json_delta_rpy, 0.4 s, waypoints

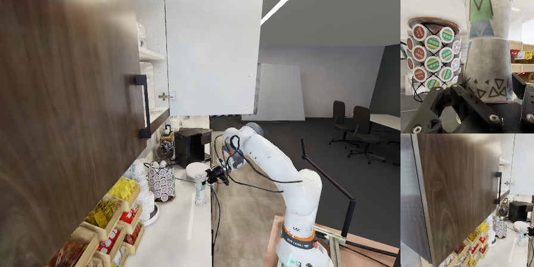R 607 -254 171, 65 68 -34, -73 69 -1, 75. Camera 38 789 879, 46 -84 -29, -88 -48 0

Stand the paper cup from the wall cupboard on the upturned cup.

{"arm": {"position": {"x": -0.7, "y": 0.8, "z": 0.3}, "rotation": {"roll": 0.4, "pitch": 0.3, "yaw": 0.0}, "grip": 1.00}}
